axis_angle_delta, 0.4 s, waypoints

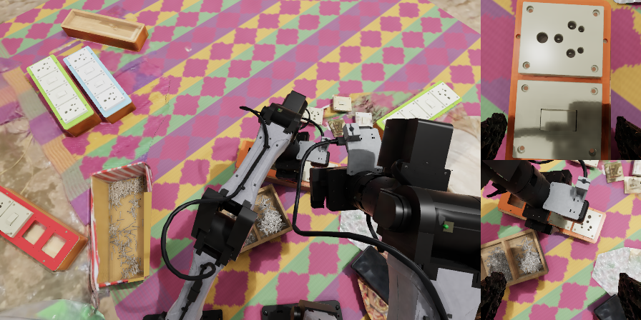R 275 -194 296, 44 1 -90, 0 -100 -1, 94. L 387 -189 68, -17 -46 -87, -95 32 2, 91. Camera 145 -1 764, 36 -3 -93, -7 -100 0

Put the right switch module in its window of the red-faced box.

right position: 0.0 0.0 0.0
left position: 0.1 0.0 -0.8; rotation: 0.24 -0.97 0.03 0.3; gripper: 9.1
